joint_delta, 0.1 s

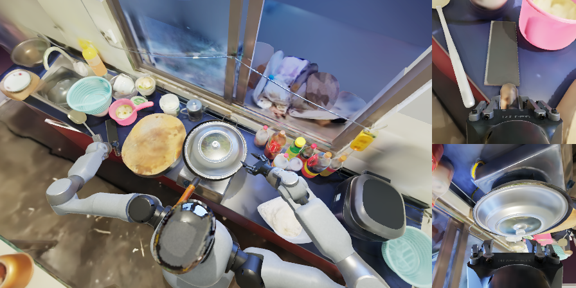R joints -102 -30 77 128 -75 28 10, 407 -33 393, 35 70 -62, -90 44 -1, 61. L joints 149 -24 -78 -77 -109 23 -8, 254 806 14, 43 34 -84, 73 -68 10, 34. Camera 4 -78 1365, 37 19 -91, 46 -89 0

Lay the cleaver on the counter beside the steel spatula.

R500500500500500500500499 L507504501502496501501466
